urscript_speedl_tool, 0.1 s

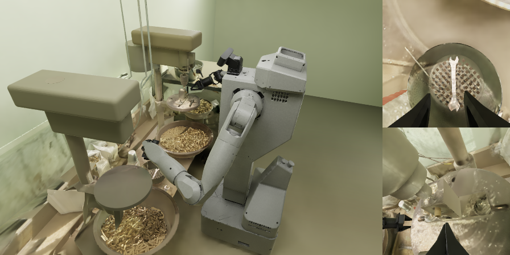R 6 732 1549, -88 47 4, 28 46 84, 0. L -257 1083 1209, 0 89 46, 96 13 -23, 38. Camera 1240, 0 56 83, 100 0 0

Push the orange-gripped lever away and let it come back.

speedl(in_tool([0.194, 0.063, -0.125, 0.39, 0.03, 0.45]), a=5) # right
rq_move(255) # right
speedl(in_tool([0.000, 0.000, 0.000, 0.00, 0.00, 0.00]), a=5) # left
rq_move(148) # left
